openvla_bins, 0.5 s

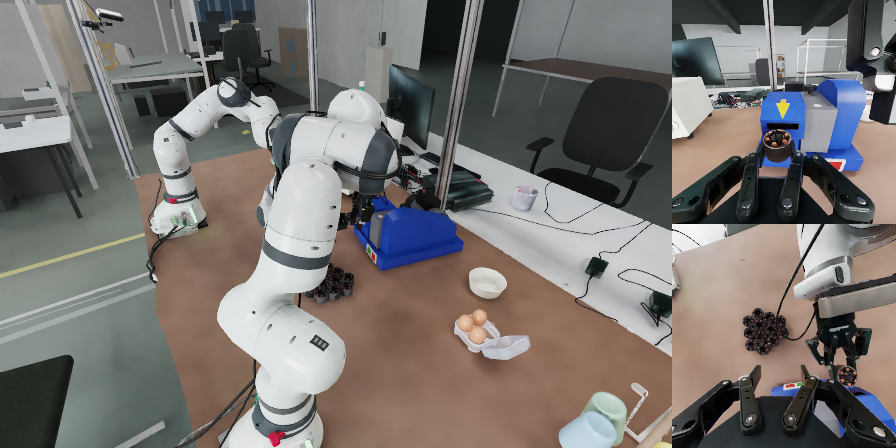R 67 -7 1186, -29 83 47, -22 -54 81, 68. L 52 -18 1345, 87 2 48, 41 50 -77, 42. Camera 853, 0 -83 -55

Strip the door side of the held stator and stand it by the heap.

128 127 129 129 129 128 197 128 128 128 129 128 128 7
